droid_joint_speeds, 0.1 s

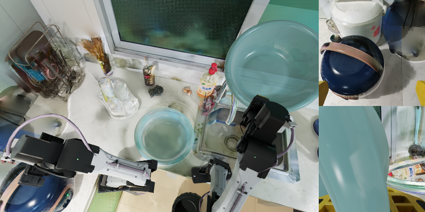R joints -31 44 85 -64 0 89, 171 -330 419, 80 -46 -39, -34 19 -92, 23. L joints 77 53 94 -79 0 0, 41 420 395, 17 79 -60, 98 -21 0, 94. Camera -120 31 972, 49 -3 -87, -8 -100 -1

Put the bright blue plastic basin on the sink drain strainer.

[-0.70, 0.02, 0.07, -0.11, 0.00, -0.01, 1.00, 0.00, 0.00, 0.00, 0.00, 0.00, 0.00, 0.00]
